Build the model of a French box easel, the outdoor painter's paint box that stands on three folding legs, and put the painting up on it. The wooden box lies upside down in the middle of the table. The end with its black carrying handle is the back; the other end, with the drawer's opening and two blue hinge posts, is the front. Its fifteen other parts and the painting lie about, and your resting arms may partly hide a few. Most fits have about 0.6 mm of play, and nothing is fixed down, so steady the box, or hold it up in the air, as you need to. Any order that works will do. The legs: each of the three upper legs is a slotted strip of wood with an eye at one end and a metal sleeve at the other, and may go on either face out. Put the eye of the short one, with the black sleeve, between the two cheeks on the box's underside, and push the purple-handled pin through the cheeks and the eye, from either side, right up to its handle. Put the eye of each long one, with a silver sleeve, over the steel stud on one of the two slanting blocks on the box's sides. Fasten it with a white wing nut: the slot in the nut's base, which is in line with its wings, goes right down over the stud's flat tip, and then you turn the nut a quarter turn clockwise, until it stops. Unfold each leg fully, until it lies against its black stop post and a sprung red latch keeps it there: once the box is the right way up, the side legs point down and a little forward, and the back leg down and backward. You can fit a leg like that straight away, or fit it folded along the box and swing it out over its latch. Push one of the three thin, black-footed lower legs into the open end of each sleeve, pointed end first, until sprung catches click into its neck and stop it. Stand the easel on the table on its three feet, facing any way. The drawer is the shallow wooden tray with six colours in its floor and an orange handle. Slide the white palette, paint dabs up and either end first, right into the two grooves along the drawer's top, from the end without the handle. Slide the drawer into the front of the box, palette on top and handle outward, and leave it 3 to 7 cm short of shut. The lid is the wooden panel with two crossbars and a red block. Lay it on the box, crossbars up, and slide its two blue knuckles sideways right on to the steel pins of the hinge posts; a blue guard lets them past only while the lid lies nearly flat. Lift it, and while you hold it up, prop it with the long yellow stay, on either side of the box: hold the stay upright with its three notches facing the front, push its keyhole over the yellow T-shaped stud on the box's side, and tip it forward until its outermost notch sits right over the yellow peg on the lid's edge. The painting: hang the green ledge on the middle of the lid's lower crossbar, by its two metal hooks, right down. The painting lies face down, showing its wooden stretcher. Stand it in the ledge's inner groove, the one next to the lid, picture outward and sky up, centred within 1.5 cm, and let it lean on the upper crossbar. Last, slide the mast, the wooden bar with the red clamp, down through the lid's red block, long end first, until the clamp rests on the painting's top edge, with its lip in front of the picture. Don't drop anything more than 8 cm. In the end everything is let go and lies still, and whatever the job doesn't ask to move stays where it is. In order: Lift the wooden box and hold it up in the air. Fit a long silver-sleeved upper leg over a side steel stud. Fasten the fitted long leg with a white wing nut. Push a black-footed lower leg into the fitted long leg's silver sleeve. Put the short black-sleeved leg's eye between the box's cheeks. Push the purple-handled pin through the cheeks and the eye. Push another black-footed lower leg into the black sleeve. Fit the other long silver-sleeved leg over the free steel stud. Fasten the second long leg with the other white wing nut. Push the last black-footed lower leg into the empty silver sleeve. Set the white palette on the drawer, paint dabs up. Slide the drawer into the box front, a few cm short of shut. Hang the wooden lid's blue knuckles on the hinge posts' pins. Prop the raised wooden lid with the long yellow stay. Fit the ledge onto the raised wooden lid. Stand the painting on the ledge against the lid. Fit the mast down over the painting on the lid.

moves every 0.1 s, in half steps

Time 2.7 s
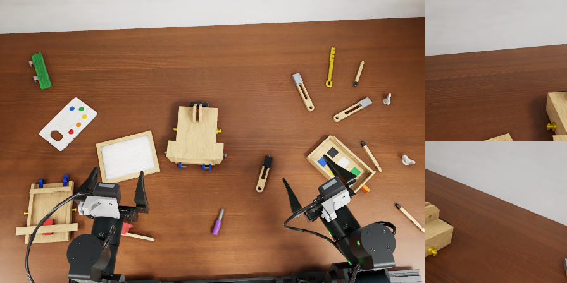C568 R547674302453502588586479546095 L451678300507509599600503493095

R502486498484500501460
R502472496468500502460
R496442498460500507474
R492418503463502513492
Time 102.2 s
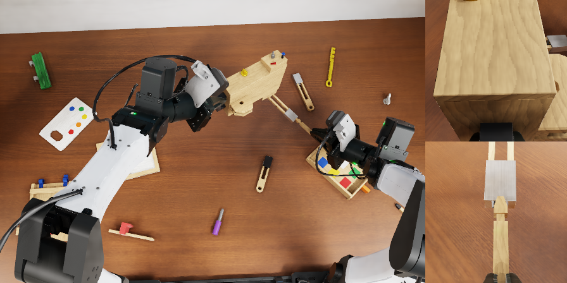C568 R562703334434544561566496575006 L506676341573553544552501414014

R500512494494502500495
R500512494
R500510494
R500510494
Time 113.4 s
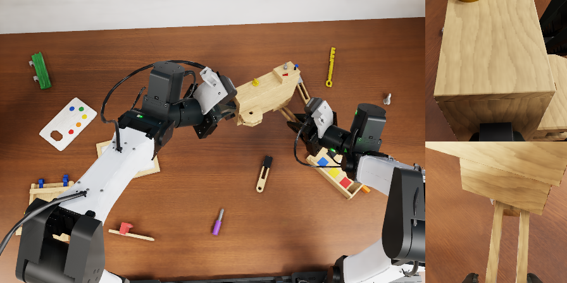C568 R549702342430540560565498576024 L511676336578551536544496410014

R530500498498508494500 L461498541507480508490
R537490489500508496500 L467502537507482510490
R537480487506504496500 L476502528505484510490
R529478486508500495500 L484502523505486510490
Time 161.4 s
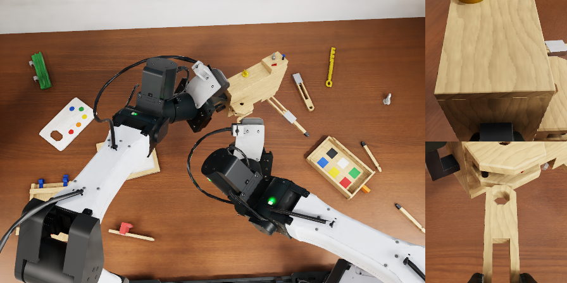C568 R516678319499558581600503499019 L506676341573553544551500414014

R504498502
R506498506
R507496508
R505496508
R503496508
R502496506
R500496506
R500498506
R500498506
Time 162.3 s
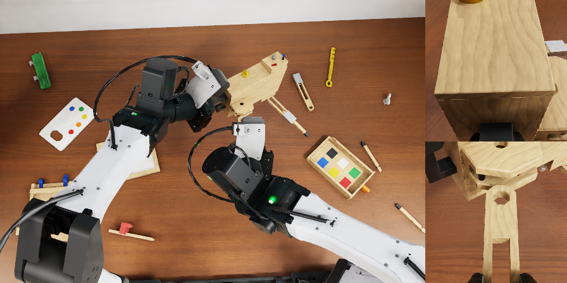C568 R517678319499558581600503499019 L506676341573553544551500414014

hold
hold
hold
hold
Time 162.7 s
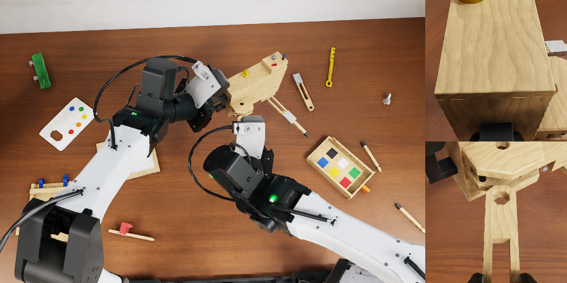C568 R517678320498559581600503500019 L506676341573553544551500414014

hold
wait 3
R500498502
R500498504
hold
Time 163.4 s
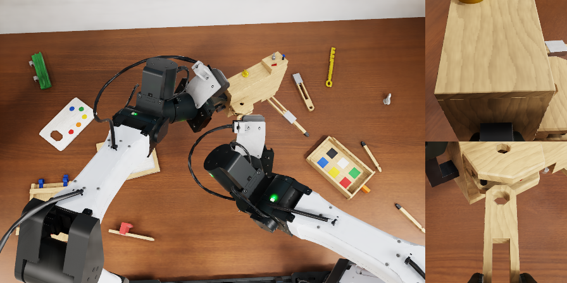C568 R517678320498558581600504500019 L506676341573553544551500414014

R500502504
hold
R500502504
R500502504
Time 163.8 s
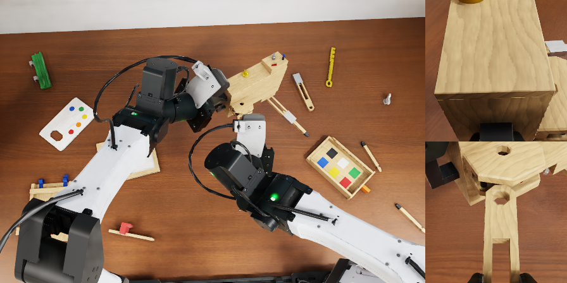C568 R516678320498559581600504500019 L506676341573553544551500414014

R500502506
R501502510
R501502510
R501502508
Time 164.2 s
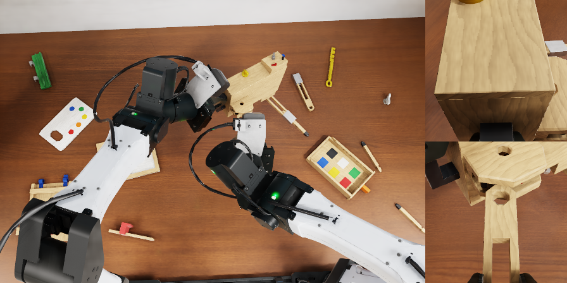C568 R516678321497559581600505501019 L506676341573553544552501414014

R500502506
R500502506
R500502506
R500502506
R500502504
hold
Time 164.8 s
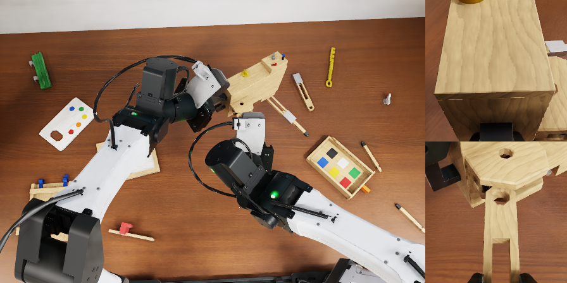C568 R516678321497559581600505500019 L506676341573553544552501414014

hold
hold
hold
hold
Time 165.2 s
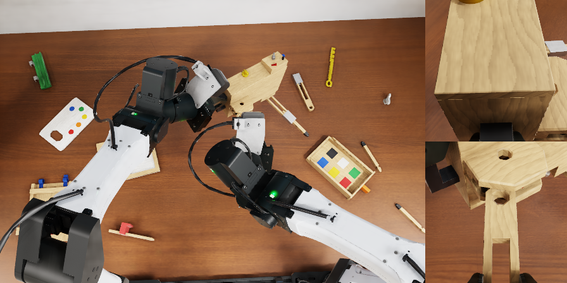C568 R516678322498559581600504500019 L506676341573553544551501414014

hold
hold
R500500506
R501500512
R501500516
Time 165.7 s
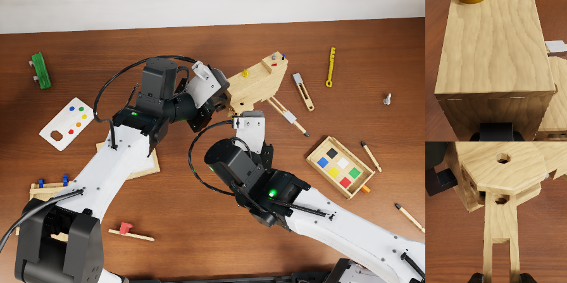C568 R517678323499558581600503499019 L506676341573553544551501414014

R501500518
R499500518
R497500518
R499500518
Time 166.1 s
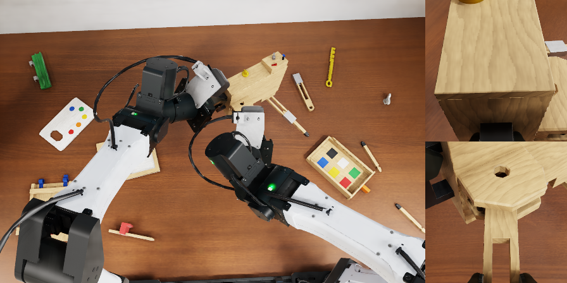C568 R517678325499558581600503499019 L506676341573553544551501414014

R499500518
R499500518
R498500520
R499500514
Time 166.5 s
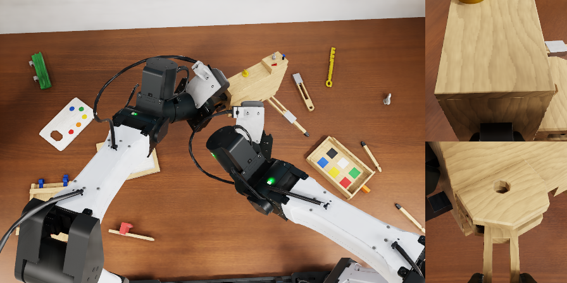C568 R517678328499558581600503499019 L506676341573553544551501414014

R499500508
hold
hold
hold
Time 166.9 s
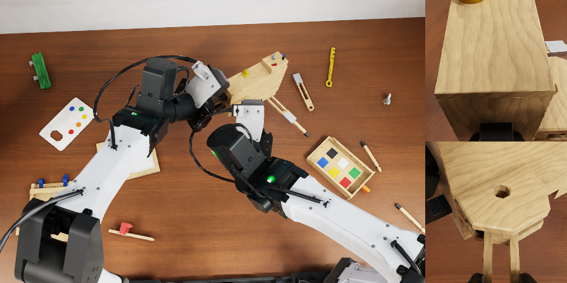C568 R517678329499558581600503499019 L506676341573553544551501414014

hold
hold
hold
hold
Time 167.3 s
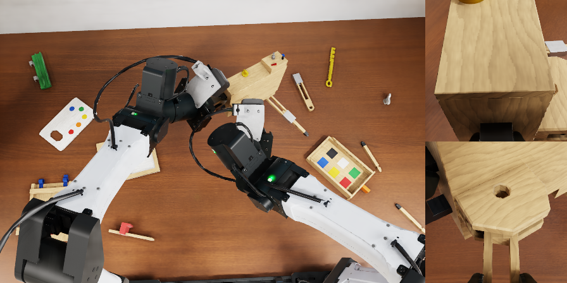C568 R517678329498559581600504500019 L506676341572553544552501414014

hold
R498500500498500500520
R498500500498500500520
R500500500500500500517
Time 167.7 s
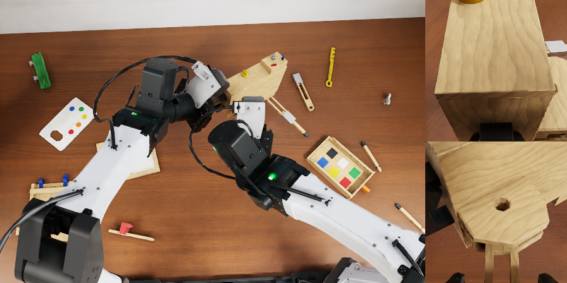C568 R516677330498558581600505499037 L506676341572553544552500414014

R500510494
R501512492
R501512492
R501512492
R500500476
R499488460496498498500
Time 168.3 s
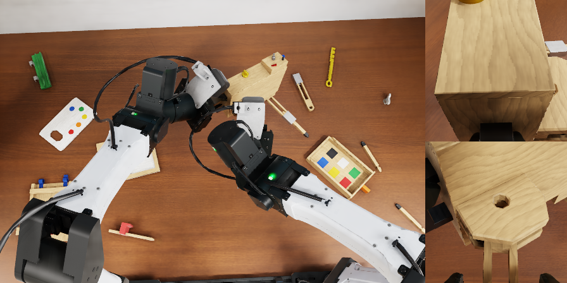C568 R517678328499560580600502500038 L506676341573553544551500414014

R500472448
R498450450505502508500
R498450470509504509500
R497460488509506511500
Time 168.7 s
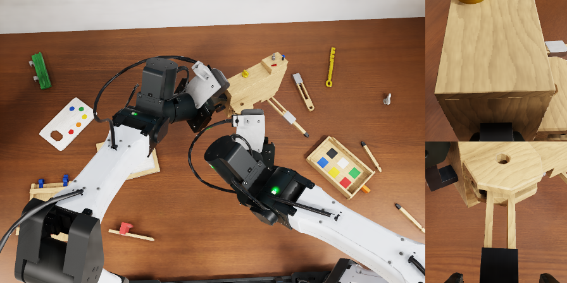C568 R517676321498562579600501501038 L506676341573553544551500414014

R498468498509506509500
R498472500507504508500
R498472500506502506500
R498472500506502506500
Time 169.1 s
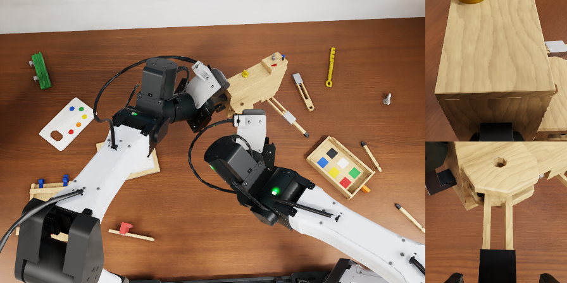C568 R517675321499561579600502500038 L506676341573553544551500414014

R496474498506502506500
R498482500
R500492500
hold
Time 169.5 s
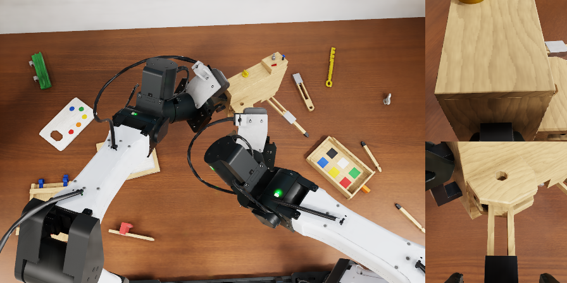C568 R517672321498559581600504499038 L506676341573553544551500414014

hold
hold
R493470485495494490496
R488438471491490483500
R484438469488484477500
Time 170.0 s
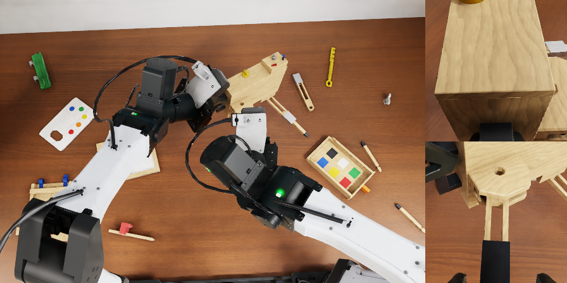C568 R517665317500563578600497503035 L506676341573553544551500414014

R488466477488482471500
R496508480483478461500
R499528482481476457500
R501532482479474455500
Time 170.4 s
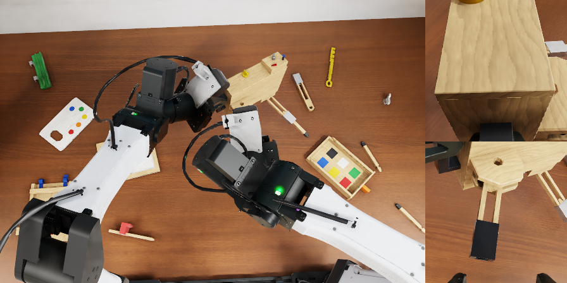C568 R518663313505568573597480512035 L506676341573553544551500414014

R499534482477472458500
R499540482475470460500
R500544480473468460500
R502548480471468460500
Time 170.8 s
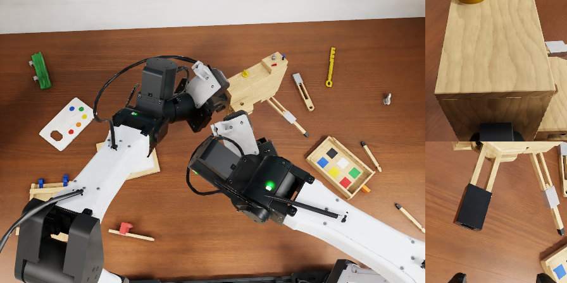C568 R520666310512574566589462526035 L506676341573553544551500414014

R505548482471468460500
R505550482469468460500
R509552481467468460500
R509552481465468463500
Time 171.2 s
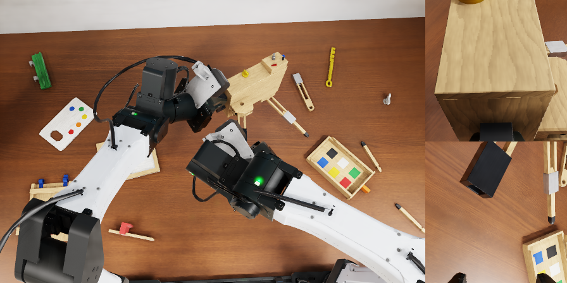C568 R522671307518579558575450544035 L506676341573553544551500414014

R510554479465468465500
R512554479463470465500
R516556477461470465500
R520558474459470463500
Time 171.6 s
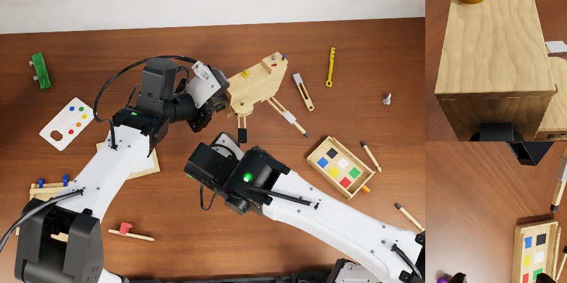C568 R524677304525583550558446561035 L506676341573553544551500414014

R524558474459470465500
R526560474457470465500
R530564472455472465500
R534570467451472464500
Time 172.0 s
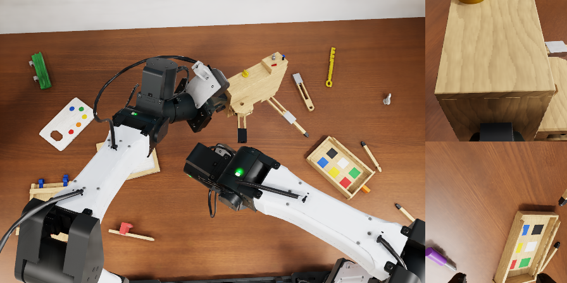C568 R527682301532585541540449576035 L506676341573553544551500414014

R537572463451472464500
R539572461449472466500
R541570461447472468500
R543568461445472468500
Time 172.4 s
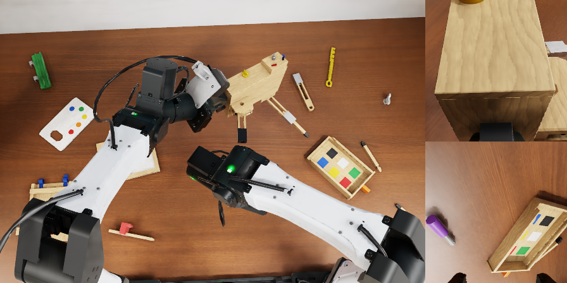C568 R531688297541586530521459589035 L506676341573553544551500414014

R543570457446474470500
R545572454444474470500
R545570454444476474500
R539556461454482479500
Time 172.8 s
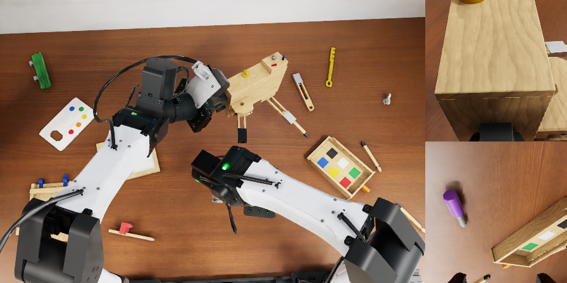C568 R536696293548586518505476597035 L506676341573553544551500414014

R533552463461486485500
R530550468467490486500
R530552470469494488500
R528548472473496490500
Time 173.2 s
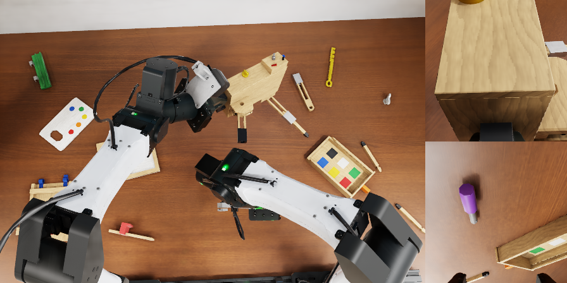C568 R539700291552585513499485599035 L506676341573553544551500414014

R526544472475496492500
R524542474475498492500
R524540474475498492500
R524540474475498492500
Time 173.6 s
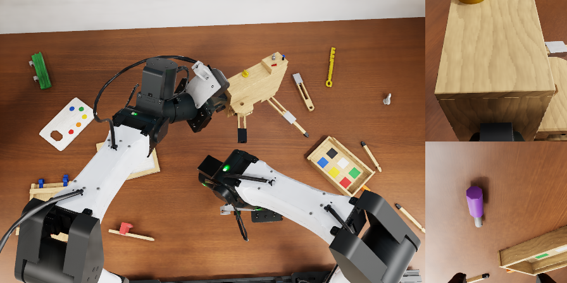C568 R540703290553584511496490599035 L506676341573553544551500414014

R524538472477498492500
R522534474479500494500
R518528477481502493500
R516526479484502495500
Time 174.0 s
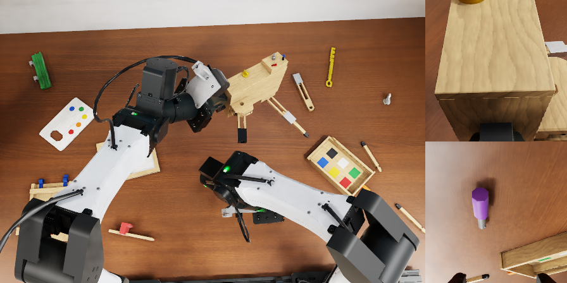C568 R541704289553584510494492600035 L506676341573553544551500414014

R516526479484502495500
R516524479484502495500
R513520483486502495500
R507512489492502499500
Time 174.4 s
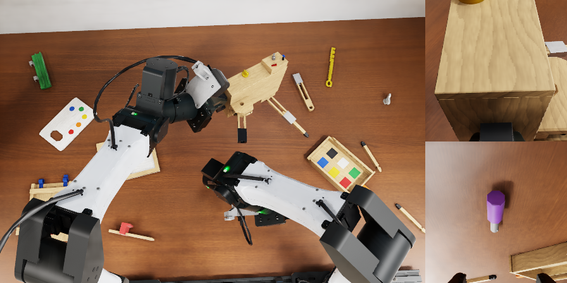C568 R543706287555583504495498600035 L506676341573553544551500414014

R504506494
hold
hold
hold
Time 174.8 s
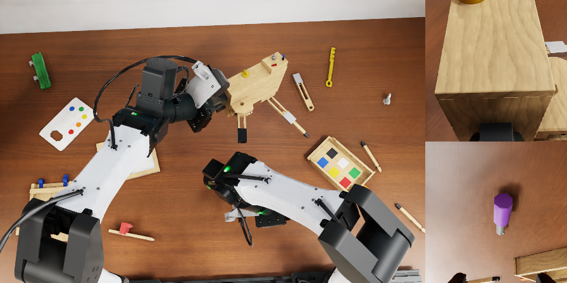C568 R543707286555583503495500600035 L506676341573553544551500414014

hold
R514524503
R524542504
R528536502
R526530502500498494500
